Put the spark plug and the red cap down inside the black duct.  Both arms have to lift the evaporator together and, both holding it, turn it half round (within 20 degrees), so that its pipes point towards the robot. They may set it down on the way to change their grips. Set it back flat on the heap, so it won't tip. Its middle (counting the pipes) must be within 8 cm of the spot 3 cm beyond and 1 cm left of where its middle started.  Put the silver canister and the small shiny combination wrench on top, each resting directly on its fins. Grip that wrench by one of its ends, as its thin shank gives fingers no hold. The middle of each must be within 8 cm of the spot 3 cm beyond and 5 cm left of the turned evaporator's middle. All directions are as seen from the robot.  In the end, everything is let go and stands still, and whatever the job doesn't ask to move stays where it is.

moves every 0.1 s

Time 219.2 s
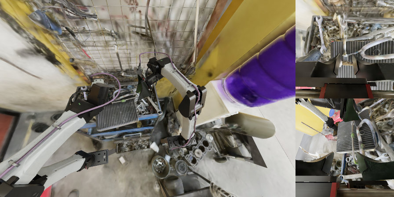C565 R493629316419533452475556579081 L440643314475569568596509526043

R485535521510500505500
R484534521511500505500
R484532522511500505500
R483530521512500505500
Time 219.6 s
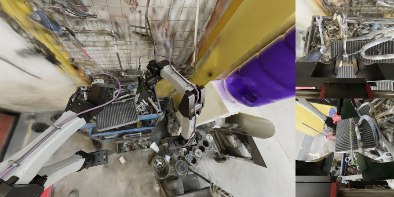C565 R493633316419533451477558578080 L440643314475569568596509526043

R482531520512500506500
R482533520513500506500
R482533521514499506500
R481535521515499506500
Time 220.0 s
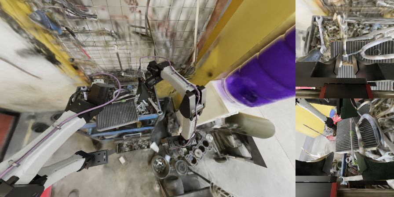C565 R493633315418532452477559577080 L440643314475569568596509526043

R480538521515499505500
R480539521515499505500
R480538522515498505500
R480538522514498504500
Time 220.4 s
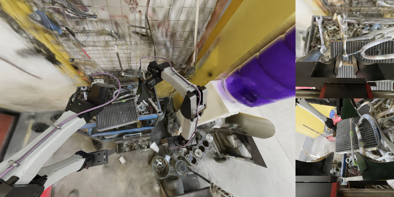C565 R493633315418531453478559578080 L440643314475569568596509526043

R480538522514498504500
R480538522514498504500
R480538522515498504500
R480538522515498504500
R480538522515498504500
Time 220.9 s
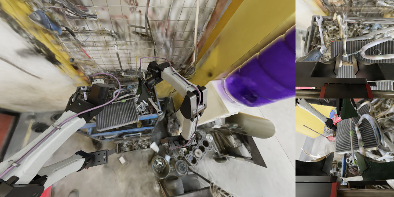C565 R493633315418531453478559577080 L440643314475569568596509526043

R480538522515498504500
R482531523515498505500
R485524525515498505500
R487517527515497505500
R488511529516497505500
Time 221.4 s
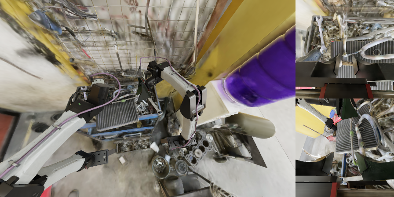C565 R493633315418532452478559577080 L440643314475569568596509526043

R490505530516498505500
R493501528515499505500
R495499526512499505500
R497500526510499504500
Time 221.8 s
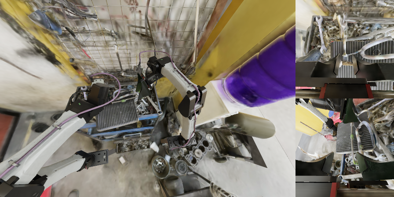C565 R492626317419533452475554581080 L440643314475569568596509526043

R496508525508500503500
R496515523507500503500
R494520521507500503500
R492521522509500503500
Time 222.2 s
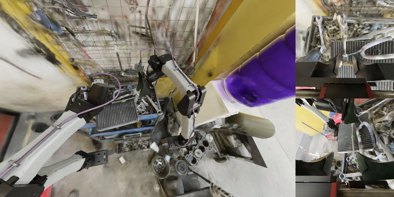C565 R494624317419533452475555580080 L440643314475569568596509526043

R491520524510500504500
R491520524510500504500
R491520524510500504500
R490520524510500504500
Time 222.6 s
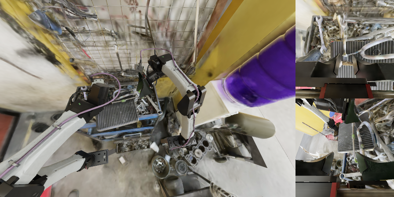C565 R494624317419533452475555579080 L440643314475569568596509526043

R490520525510500504500
R490520525510500504500
R490520525510500504500
R490521524510500504500
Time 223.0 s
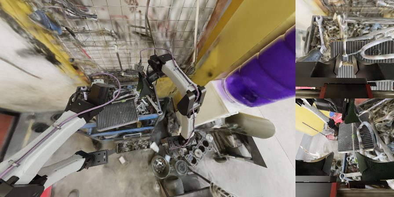C565 R494624317419533451475555579080 L440643314475569568596509526043

R490521525510500504500
R490521525510500505500
R490521525510500505500
R490521524510500504500
R490521524510500504500
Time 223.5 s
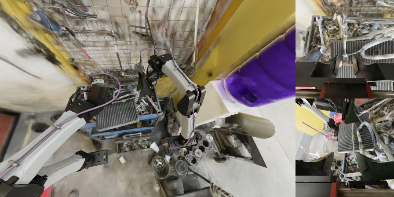C565 R494624317419533451475555580080 L440643314475569568596509526043

R490521524510500504500
R490521524510500504500
R490521524510500504500
R490521524510500504500
R491518524510500505500
R491512522511500506500
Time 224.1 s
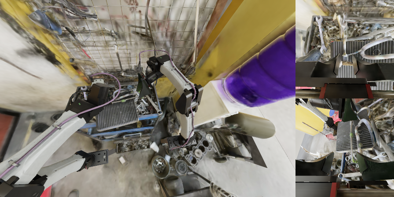C565 R494629319420534451476557578080 L440643314475569568596509526043

R492505519511501506500
R492501517512501506500
R492501516511501506500
R493500514510500505500
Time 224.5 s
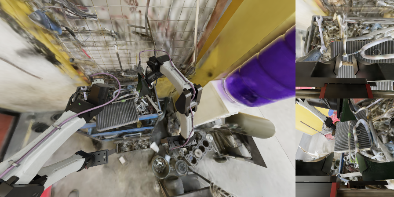C565 R493629320420534451475555580080 L440643314475569568596509526043

R494500513509500505500
R494500512509501505500
R494501512508501505500
R494501511508501505500
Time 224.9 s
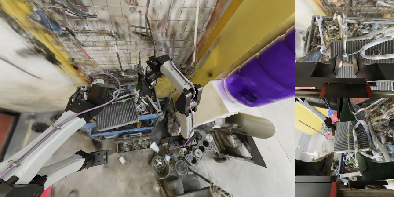C565 R493629320419534452475554581081 L440643314475569568596509526043

R495501511508500504500
R495501511507500504500
R495501511507501504500
R495500510507501504500
R495501510507501504500
R495501510507501504500
R495501510507500504500
R495501510507500504500
R495501510507501504500
R495501510507501504500
R495501510507501504500
R495501510507501504500
R495501510507501504500
R495501510507501504500
R495501510507500504500
R495501510507500504500
R495501510507501504500
R495501510507501504500
R495501510507501504500
